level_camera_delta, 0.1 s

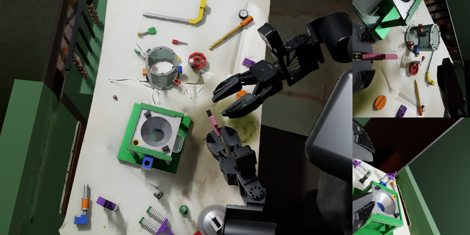R 109 889 304, -85 21 -48, -28 59 76, 54. L 119 1026 270, -31 47 83, 93 -4 37, 13. Camera 1105, 0 96 30, 100 0 0

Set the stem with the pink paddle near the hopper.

R496497523510497500501 L505513521495506501487
